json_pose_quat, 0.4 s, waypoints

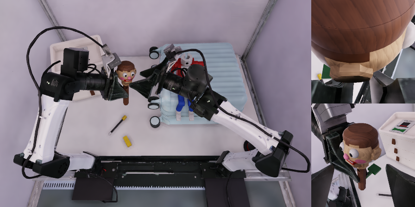R 216 55 462, 39 91 16, 87 -31 -38, 84. L 204 119 395, 29 -82 -49, -85 -45 26, 20. Camera -198 -24 971, 52 4 -85, 1 -100 -4
{"right": {"position": [0.216, 0.055, 0.462], "rotation": [0.534, -0.601, -0.244, -0.542], "gripper": 0.084}, "left": {"position": [0.204, 0.119, 0.395], "rotation": [0.349, 0.772, -0.389, 0.363], "gripper": 0.020}}

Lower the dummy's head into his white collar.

{"right": {"position": [0.214, 0.053, 0.470], "rotation": [0.538, -0.588, -0.249, -0.550], "gripper": 0.085}, "left": {"gripper": 0.000}}
